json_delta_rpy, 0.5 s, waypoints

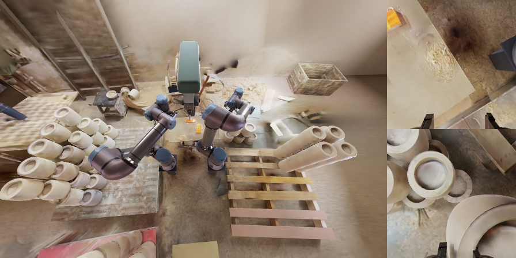R 482 -413 470, 0 0 -100, -72 69 0, 29. L 274 201 597, 0 0 -100, -88 48 0, 61. Camera -340 -8 1534, 51 -1 -86, -1 -100 0

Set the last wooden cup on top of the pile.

{"right": {"position": {"x": 34.5, "y": -193.6, "z": -40.7}, "rotation": {"roll": -0.1, "pitch": -0.1, "yaw": -12.4}, "grip": 0.00}, "left": {"position": {"x": 0.0, "y": -0.1, "z": 0.0}}}
